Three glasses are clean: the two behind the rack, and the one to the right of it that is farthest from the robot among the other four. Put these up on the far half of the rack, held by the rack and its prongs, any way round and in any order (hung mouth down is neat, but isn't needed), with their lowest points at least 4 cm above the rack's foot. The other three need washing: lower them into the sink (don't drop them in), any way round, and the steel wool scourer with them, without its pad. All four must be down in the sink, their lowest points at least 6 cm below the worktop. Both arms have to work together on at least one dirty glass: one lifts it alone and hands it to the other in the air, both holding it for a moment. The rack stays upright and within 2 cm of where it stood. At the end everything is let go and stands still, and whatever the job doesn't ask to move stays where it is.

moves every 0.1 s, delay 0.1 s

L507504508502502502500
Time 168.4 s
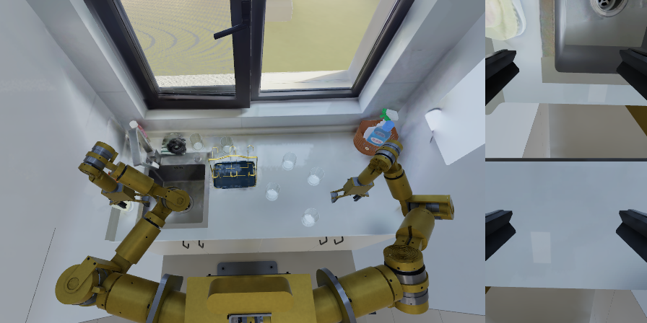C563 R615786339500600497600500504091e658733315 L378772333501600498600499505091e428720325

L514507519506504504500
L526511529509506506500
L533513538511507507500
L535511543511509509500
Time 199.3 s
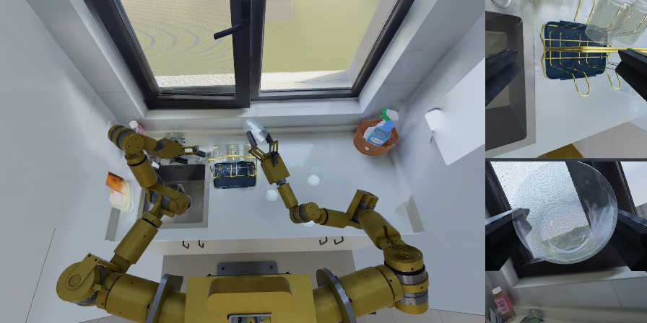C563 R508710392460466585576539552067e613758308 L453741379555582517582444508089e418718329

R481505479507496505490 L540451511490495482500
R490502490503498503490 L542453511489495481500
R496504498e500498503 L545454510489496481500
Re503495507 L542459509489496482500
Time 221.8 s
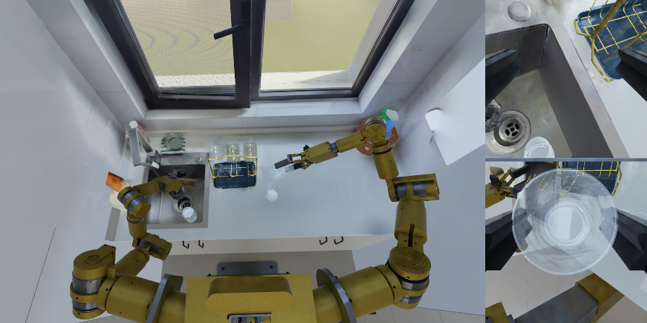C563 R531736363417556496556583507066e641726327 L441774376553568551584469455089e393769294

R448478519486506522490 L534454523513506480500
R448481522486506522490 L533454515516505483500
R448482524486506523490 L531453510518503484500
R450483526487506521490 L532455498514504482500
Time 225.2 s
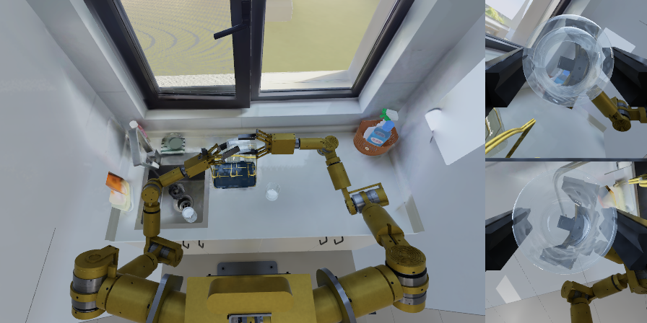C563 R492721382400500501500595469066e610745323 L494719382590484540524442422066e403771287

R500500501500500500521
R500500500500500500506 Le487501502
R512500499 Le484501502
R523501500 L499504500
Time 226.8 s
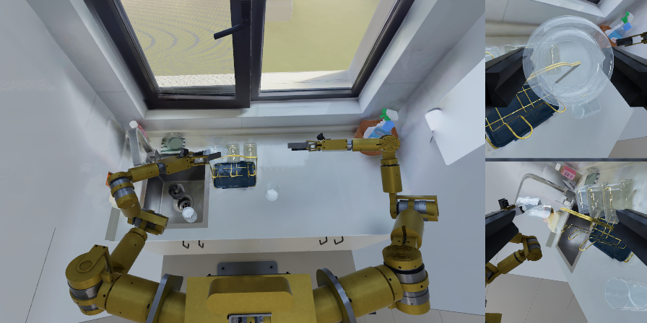C563 R549728381406529518534582546087e654741313 L467729373575551543567444451066e388747318

R546513500522502488500 L458530485488504519490
R546514499522502488500 L456536486489503520490
R546514499522502488500 L457542491493500520490
R546514499522502488500 L460546494496499519490e490500498
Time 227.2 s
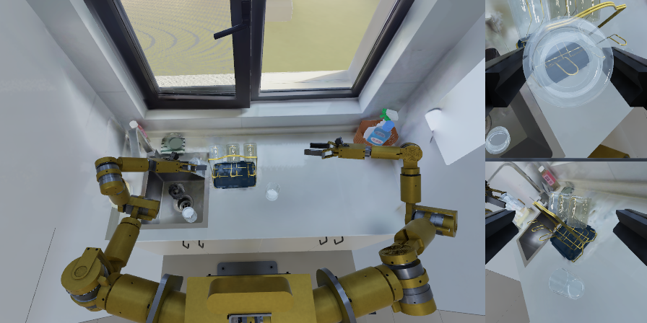C563 R568732381412536532547553571087e665742302 L448744367557576530579458457066e382738325

R546513499522502488500 L463550497499498518490
R545515498521502489500 L466553500502496517490
R542513498519502490500 L467556500503494515490
R540510499518502491500 L467558499504493514490
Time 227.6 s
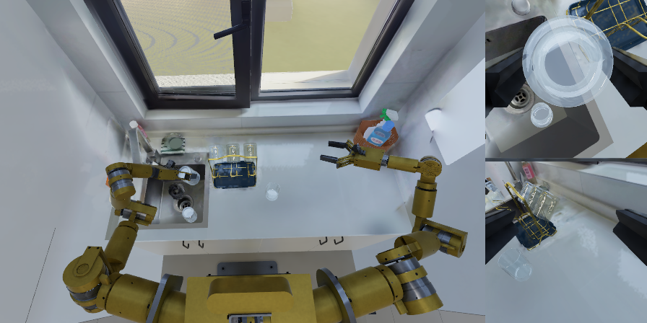C563 R587736381419537546555517582087e669748291 L433765367535587535590479462066e377744319

R529508499514502494500 L465557492503490513490
R520506500509502496500 L463557485500487512490
R510504500504501498500 L464553476497485509490
R502502500 L465550468496483506490e528546452
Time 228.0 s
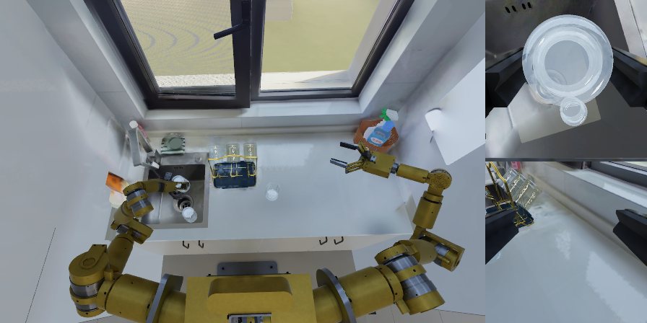C563 R596738381423535553557500582087e668753285 L420784364515590542597494478066e374755308

L465544462494481504490e560552441
L478545449490479499490
L479540455492480499490
L477537460493481499490
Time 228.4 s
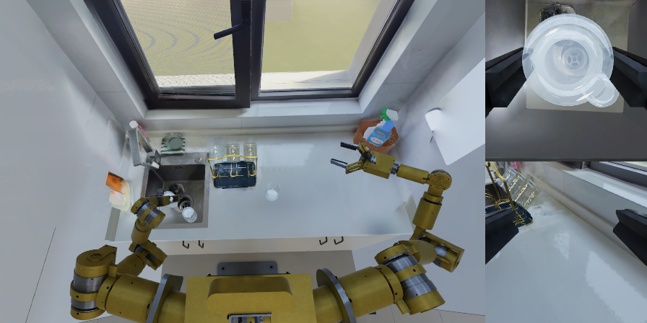C563 R596739381423534553557500582087e668754284 L401803347495594535599500514066e388772286

L482536474495487500490
L490536486497493500490
L494531494498497500490
L496526498e501505476
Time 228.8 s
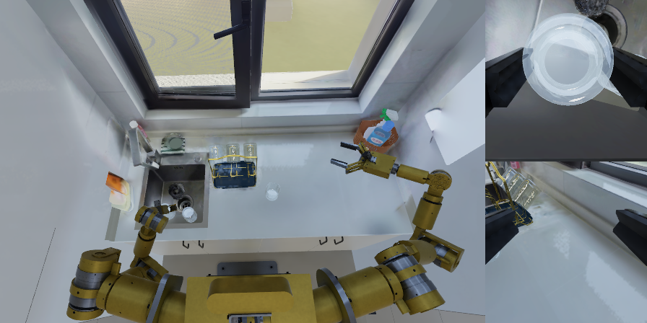C563 R596739381423535553557500582087e668754284 L397816340492595530596500527066e390777272

L498523501e504504479
L502522501
L501521501
L500520502
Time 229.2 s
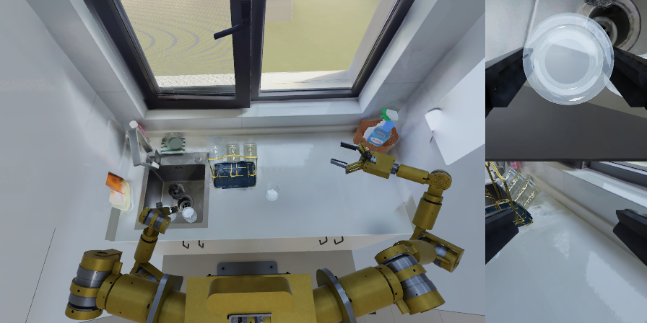C563 R596739381423535553557500582087e668754284 L396826340492595529596500527066e390778264

L500520502
L499520502
L499518502
L499516502
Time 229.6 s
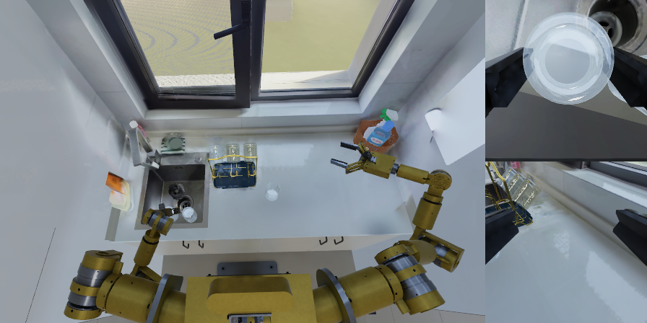C563 R596739381423535553557500582087e668754284 L396834341492595529596500527066e388779260

L500509502
L500502501
hold
L501500502
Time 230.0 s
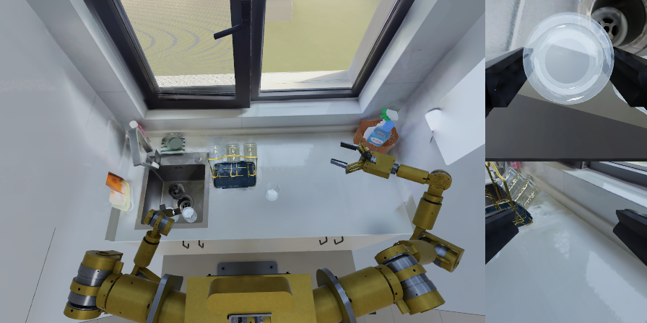C563 R596739381423535553557500582087e668754284 L396837341492596528596500527066e388779258

L501500502
hold
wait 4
L500500500500500500514
L500500500500500500514
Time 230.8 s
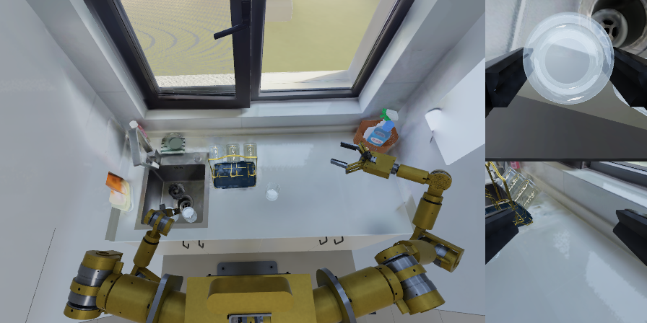C563 R596739381423535553557500582087e668754284 L396837342492595529596500527066e387779258

L501500500500500500513
L500500500500500500505
L500489498
L500478496
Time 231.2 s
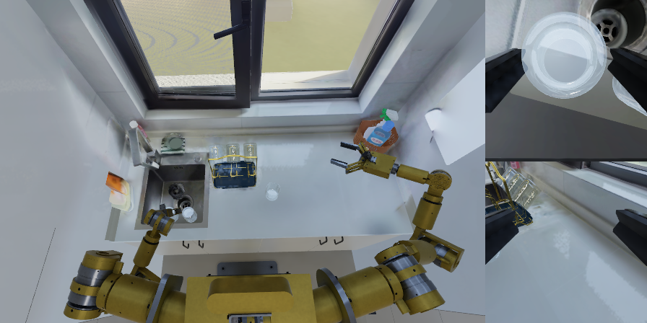C563 R596739381423535553557500582087e668754284 L395835340491596528596501528078e388779260

L501463497
L502451497
L507449502502502500500
L511450509504505499500e526490538
